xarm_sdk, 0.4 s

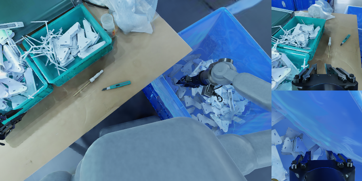R 318 -328 -125, 19 35 -92, 43 81 40, 38. L 290 361 181, 51 -57 -64, -75 -67 0, 21. Camera 109 -25 857, 23 -6 -97, -23 -97 0
right.set_servo_cartesian([317.9, -328.4, -125.5, 156.5, 0.3, 151.9])
right.set_gripper_position(366)
left.set_servo_cartesian([290.0, 360.8, 180.6, -179.8, -50.1, -48.4])
left.set_gripper_position(206)

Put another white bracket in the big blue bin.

right.set_servo_cartesian([338.5, -279.4, -6.2, 146.5, 2.3, 146.9])
right.set_gripper_position(369)
left.set_servo_cartesian([290.1, 360.8, 180.4, -179.7, -50.0, -48.5])
left.set_gripper_position(213)
